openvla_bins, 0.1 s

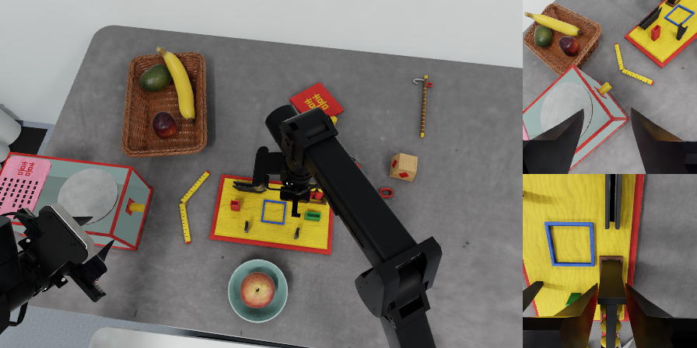R 75 32 749, 0 39 92, 12 -92 38, 28. L -274 99 557, 25 -26 94, 66 75 3, 49. Camera 765, 0 -38 -92

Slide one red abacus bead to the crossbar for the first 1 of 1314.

128 128 128 128 128 128 82 128 128 128 128 128 128 144
